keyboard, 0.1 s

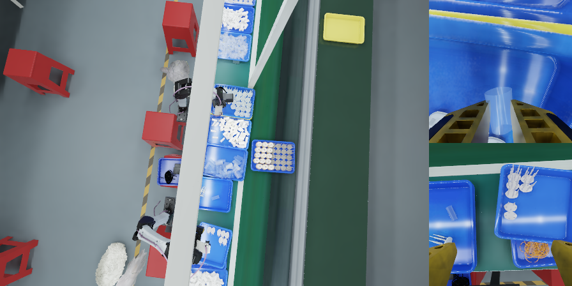R -77 1148 -437, 48 87 -6, -13 0 -99, 94. L 37 1406 448, 4 100 1, -100 4 2, 19. Camera 1453, 0 99 11, 100 0 0

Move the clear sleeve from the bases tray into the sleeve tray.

L> r13 x3
